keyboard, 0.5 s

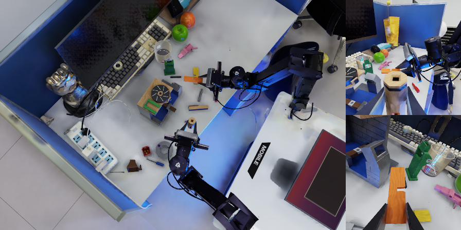R 124 1251 511, -91 36 21, 12 -26 96, 23. L 70 1125 282, 27 1 96, 96 -3 -27, 26. Camera 1332, 0 96 27, 100 0 0

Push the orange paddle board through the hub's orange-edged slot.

R> a2 r17 s20 i14 q12 j8 x13 L> x14
